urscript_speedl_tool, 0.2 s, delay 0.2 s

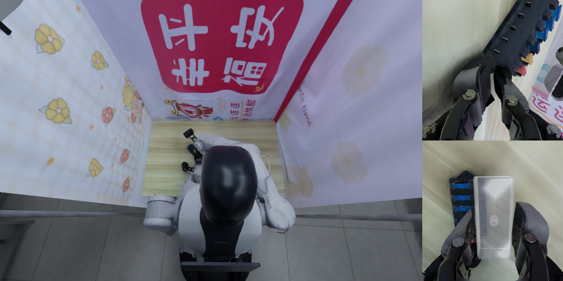R -115 1241 485, -29 90 33, 76 0 65, 41. L -106 1290 410, -15 63 76, -11 -78 62, 0. Camera 1303, -1 92 38, 100 1 0

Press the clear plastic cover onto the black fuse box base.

speedl(in_tool([-0.009, -0.051, -0.002, 0.13, 0.08, 0.03]), a=5) # right
rq_move(216) # right
speedl(in_tool([0.000, 0.000, 0.000, 0.00, 0.00, 0.00]), a=5) # left
rq_move(255) # left
